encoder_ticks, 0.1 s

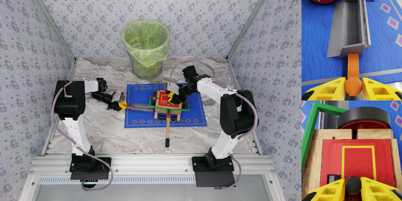R joints 16 103 69 -38 -35 -61, 339 -110 95, 9 61 -79, 99 -13 0, 17. L joints -2 121 70 -49 54 99, 328 162 30, -12 -80 -58, -99 12 4, 17. Camera -112 -2 853, 50 0 -87, 0 -100 -1
2226,3220,2829,1615,1654,1355,17,2027,3425,2849,1495,2668,3174,17

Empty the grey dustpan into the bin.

2226,3220,2829,1615,1654,1355,0,2015,3423,2836,1546,2674,3153,0
